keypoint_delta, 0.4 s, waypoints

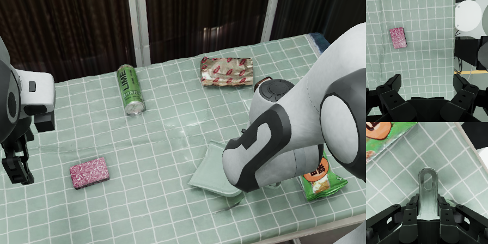R 176 964 530, 1 100 0, -42 0 -91, 25. L -280 706 428, 1 100 -1, 19 -1 -98, 85. Camera 1019, 0 81 59, 100 0 0

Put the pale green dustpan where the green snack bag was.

R507518496487500478509500524
